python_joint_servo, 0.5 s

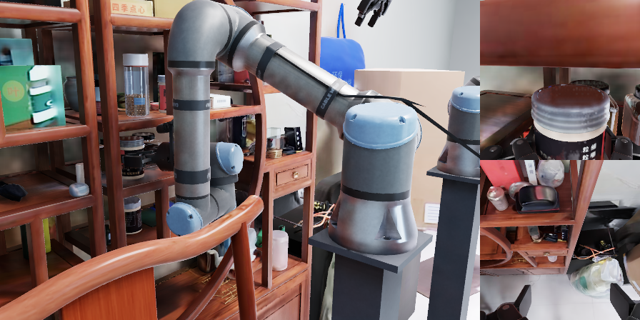R joints -73 -53 -113 -77 81 16, 374 -375 415, 49 -2 -87, -3 -100 1, 88. L joints -74 -151 -118 85 93 0, 662 366 59, 95 31 -7, 31 -95 -1, 71. Camera -292 985 311, 65 -73 -23, -75 -67 0
right.servo_j([-1.272, -0.922, -1.964, -1.337, 1.407, 0.275])
right.gripper.move(0.088)
left.servo_j([-1.297, -2.635, -2.057, 1.481, 1.615, -0.006])
left.gripper.move(0.071)

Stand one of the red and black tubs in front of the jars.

left.servo_j([-1.290, -2.642, -2.058, 1.487, 1.600, -0.005])
left.gripper.move(0.084)
